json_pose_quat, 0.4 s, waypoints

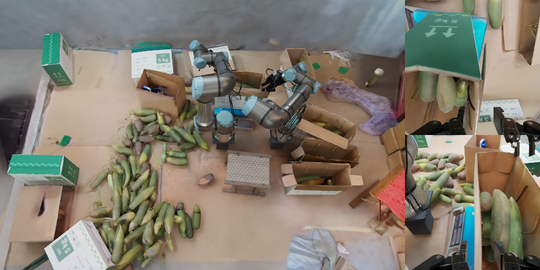R 259 -66 398, 5 68 -73, 100 -7 0, 41. L 424 217 399, 1 -65 -76, 100 1 0, 42. Camera -949 364 2039, 45 0 -89, 0 -100 0
{"right": {"position": [0.259, -0.066, 0.398], "rotation": [0.251, -0.681, -0.634, -0.269], "gripper": 0.041}, "left": {"position": [0.424, 0.217, 0.399], "rotation": [0.244, 0.660, 0.668, -0.242], "gripper": 0.042}}

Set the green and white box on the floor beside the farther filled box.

{"right": {"position": [0.260, -0.054, 0.357], "rotation": [0.251, -0.681, -0.633, -0.268], "gripper": 0.040}, "left": {"position": [0.424, 0.206, 0.358], "rotation": [0.244, 0.660, 0.668, -0.243]}}
